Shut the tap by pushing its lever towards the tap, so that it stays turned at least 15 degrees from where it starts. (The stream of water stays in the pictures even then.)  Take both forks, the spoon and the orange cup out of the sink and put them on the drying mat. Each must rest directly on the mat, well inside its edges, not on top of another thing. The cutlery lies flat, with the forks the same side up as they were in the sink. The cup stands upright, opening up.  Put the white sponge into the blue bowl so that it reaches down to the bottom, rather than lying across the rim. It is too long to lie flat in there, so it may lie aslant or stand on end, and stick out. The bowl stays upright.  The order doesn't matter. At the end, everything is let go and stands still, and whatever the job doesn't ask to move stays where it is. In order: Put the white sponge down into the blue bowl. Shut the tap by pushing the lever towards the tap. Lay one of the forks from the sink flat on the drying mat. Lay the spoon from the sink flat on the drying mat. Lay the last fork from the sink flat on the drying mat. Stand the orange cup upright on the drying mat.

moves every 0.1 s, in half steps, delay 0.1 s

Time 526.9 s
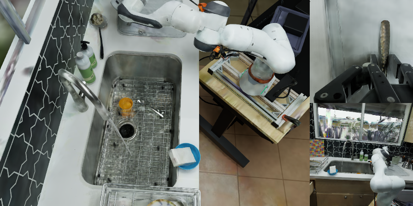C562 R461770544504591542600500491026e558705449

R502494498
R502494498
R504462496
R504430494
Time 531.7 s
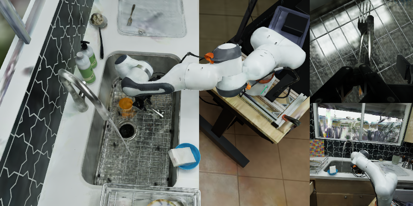C562 R487816405534591476445498416047e570708394

R502506508
R502504506
R502502504
R502502504
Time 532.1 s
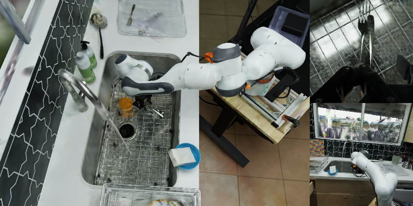C562 R487816406535590475443499418047e570708394

R500502504
R500502504
R500502504
R500502504
R500502504
R500502504
R500502506
R500500506
R500500506
R500500504
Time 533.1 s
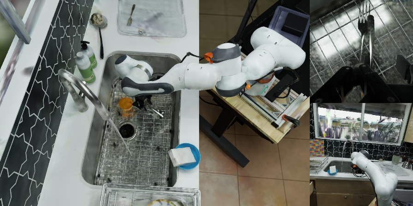C562 R487817406535590475443500418047e570708394

R500500504
hold
hold
hold
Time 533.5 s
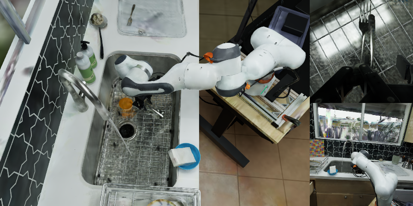C562 R487817406535590476443500418047e570709394

hold
R502514502
R502526504
R502532504
R500532502
R498530500
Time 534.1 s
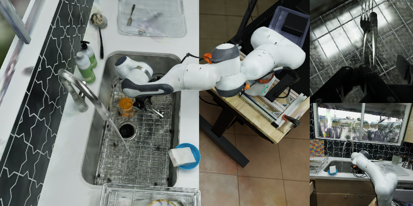C562 R488820407536590477443501418047e569710395

R496526498
R496516496
R496508496
R494502496496502504473
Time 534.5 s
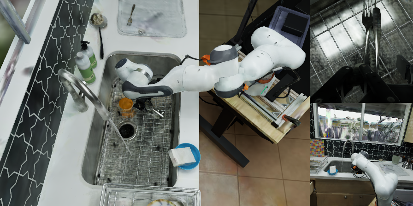C562 R488823408536590478444502417047e569712395

R494500494496502504473
R496502494496502502477
R498506494496502502487
R498510494
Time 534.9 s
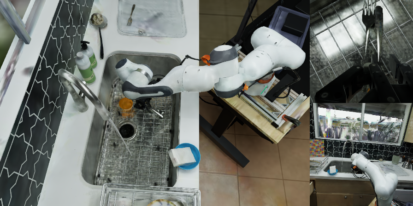C562 R488824408536591478444502417022e568712395

R496514494
R496514494
R496512494
R494508492
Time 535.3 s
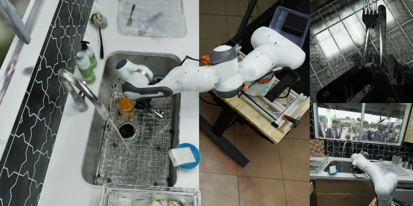C562 R488825408536591478444503417020e568713395

R494504492494502502500
R494504492494502504480
R494504492494502502480
R494504492494502502483
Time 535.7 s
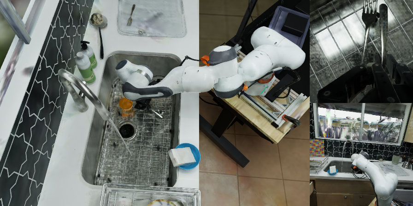C562 R488826408536591479444503417015e568713395

R496504492494502502487
R496504492496502502487
R496504492496502502487
R496504492
R498504492
R498504492
R498504492
R498502492
R498504492
R498502492
R498502492
R498502492
R498468494
R498434494
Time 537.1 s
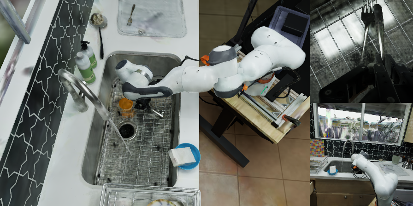C562 R488826408536591478444502417013e568713395

R494390504496488502490
R494352512496474500490
R494334526496454498490
R495334538496440496490
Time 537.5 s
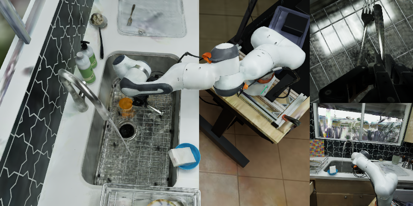C562 R484814409535592480449501414013e568709396

R493344546496430496490
R491354552496428494490
R489360556496426494490
R489360556498424492490
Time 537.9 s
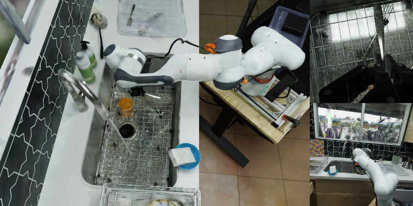C562 R481793416539592492479501402013e568703400

R489364562498424492490
R487366566500424494490
R489374582500424494490
R491382594500424492490
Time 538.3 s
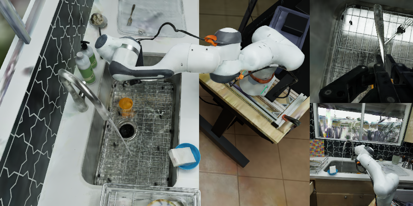C562 R477775425539592507515501401013e566700406

R498398616500426492490
R502410634498426492490
R506436652498432492490
R506458662496436494490
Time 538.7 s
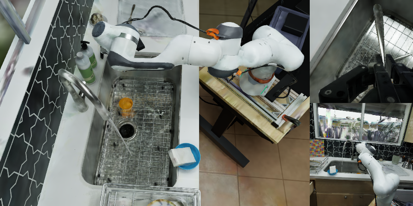C562 R474761444535591523550503413013e566696410

R515480668496442494490
R519494670496446494490
R523498670496448494490
R525500668496450496490
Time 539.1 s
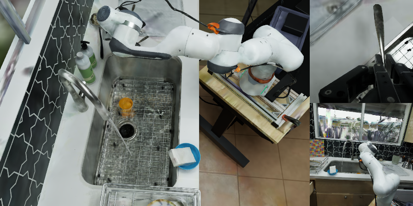C562 R472758470528590532572502431013e566694413

R525498666496450496490
R524496664494450496490
R522494662494450496490
R520494660494450496490
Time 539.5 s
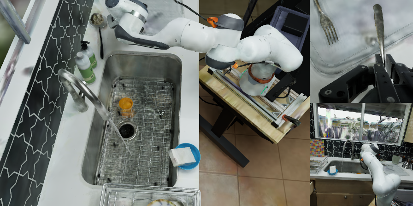C562 R473760498521590539586502449013e565693418

R518494656494450496490
R514498648494450498490
R512512620494458498490
R509528594494464498490
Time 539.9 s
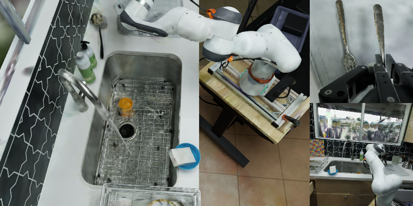C562 R474760525513589543595501469013e563692427

R507540550492476498490
R504546520494482500490
R502542498494488500490
R502536490496490500490
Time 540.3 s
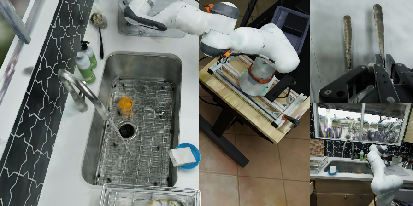C562 R475766536509590543598500478013e562693433

R502524490496492500490
R504514494496494500490
R504506494496494500514
R504502494496494500514
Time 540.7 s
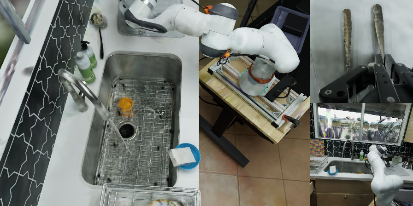C562 R475770536509590543598500479013e561694433

R504502494496494500513
R504502494496494500505
R504502494496494500500
R504502494496494500500
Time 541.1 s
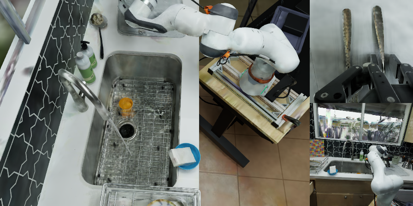C562 R475770536509590543598500480026e561694433

R504500494496496500500
R506500496
R504498496
R504496496
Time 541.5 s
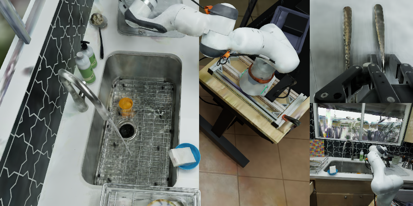C562 R475770536509590542598499481026e561694433

R504496496
R504496496
R504496496
R504496496
R504496496
R504462494
R504428492
R503420442498516502500
R504428392496532500500
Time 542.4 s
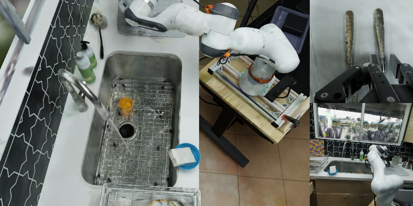C562 R474766536507590542598501482026e562693432

R502452342498546498500
R499472318500554496500
R499484316504560494500
R503488324506562494500
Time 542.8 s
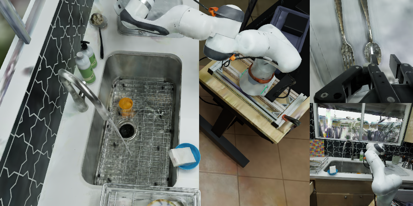C562 R473760513513592536593501464026e565690424

R504486336508564492500
R504484344510564492500
R500486344510564494504
R496490340510564494500
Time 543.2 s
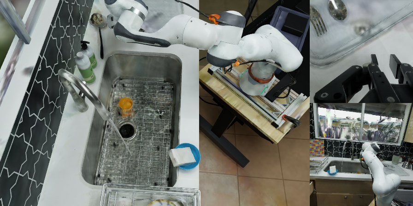C562 R473758485524593529579498439027e566691418

R498500336510568494500
R499508334510570494500
R508524344510572492500
R516538356510574492500
